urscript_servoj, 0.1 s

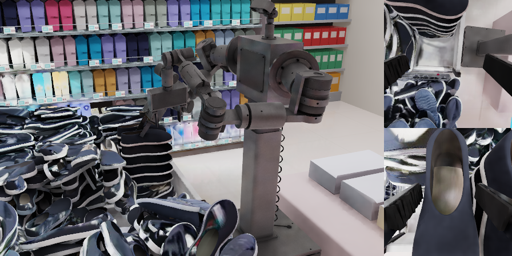R joints 151 -103 -111 -69 -16 107 31, 569 -60 409, 56 -1 -83, -1 -100 0, 65. L joints -3 77 -15 -77 -95 98 2, 481 114 507, -8 -27 -96, -99 -7 10, 96. Camera 943 1675 1068, -32 -88 -34, -94 34 0
servoj([2.6417, -1.7932, -1.9289, -1.1960, -0.2706, 1.8628, 0.5450]) # right
rq_move(81) # right
servoj([-0.0474, 1.3481, -0.2582, -1.3393, -1.6547, 1.7117, 0.0394]) # left
rq_move(1) # left

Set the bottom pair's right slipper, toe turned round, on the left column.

servoj([2.6634, -1.7991, -1.9236, -1.1983, -0.2713, 1.8843, 0.5360]) # right
rq_move(83) # right
rq_move(2) # left
